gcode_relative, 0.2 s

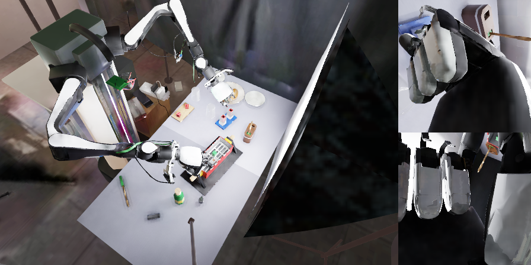R 537 -138 163, -1 39 -92, -86 -47 -19, 19, tips 33 92 71, 35 47 75, 22 74 4, 40 70 -7, 51 71 -24. L 433 351 93, -22 8 -97, 88 -41 -23, 55, tips 33 -109 85, 35 -27 88, 20 -70 21, 33 -71 6, 48 -69 -7. Camera 799 -554 1161, -28 49 -83, 87 50 0

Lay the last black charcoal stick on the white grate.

T1 G91 G1 X-7.5 Y-19.4 Z4.2 A0.5 B0.7 C-7.7 S25.9
T2 G91 G1 X-3.3 Y8.1 Z-0.1 A-1.8 B-3.8 C6.7 S61.9
